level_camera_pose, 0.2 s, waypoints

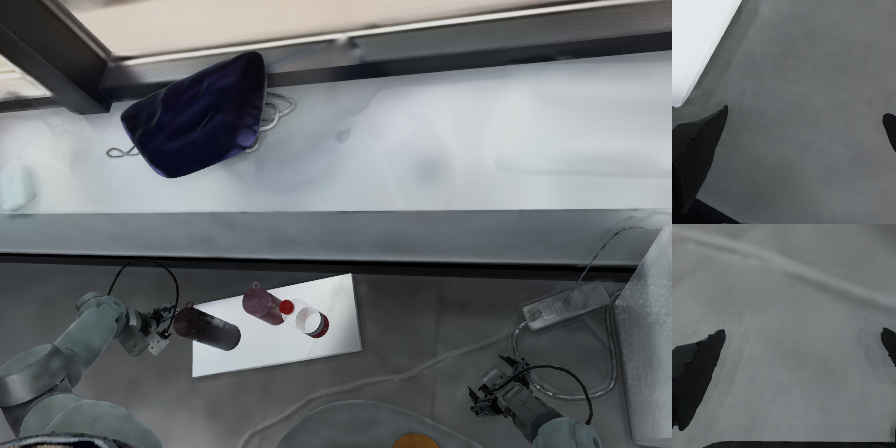R -56 1228 150, -43 73 52, 77 0 64, 92. L -868 1225 294, -11 98 14, -75 1 -66, 92. Camera 1260, -28 88 39, 95 31 0
R486807288457573552577500564092 L283806323489598514425501434092

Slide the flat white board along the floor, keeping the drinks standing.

R485810287457573553578499563092 L283808323489598514425501434092
